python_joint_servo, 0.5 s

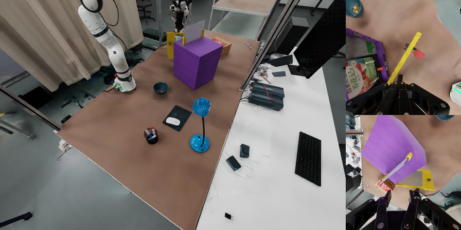R joints 49 -17 -7 -103 19 108 103, 362 -106 580, 3 49 -87, -89 -39 -25, 50. L joints -20 -17 -40 -127 -16 115 71, 218 85 337, -3 -7 -100, -84 54 -1, 0. Camera 856 -1144 861, -29 51 -81, 87 49 -1
right.servo_j([0.851, -0.288, -0.129, -1.799, 0.323, 1.881, 1.793])
right.gripper.move(0.050)
left.servo_j([-0.343, -0.296, -0.697, -2.217, -0.277, 2.012, 1.242])
left.gripper.move(0.000)

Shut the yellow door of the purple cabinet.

right.servo_j([0.902, -0.328, -0.098, -1.780, 0.185, 1.561, 1.007])
right.gripper.move(0.051)
left.servo_j([-0.314, 0.079, -0.752, -1.916, -0.059, 2.058, 0.955])
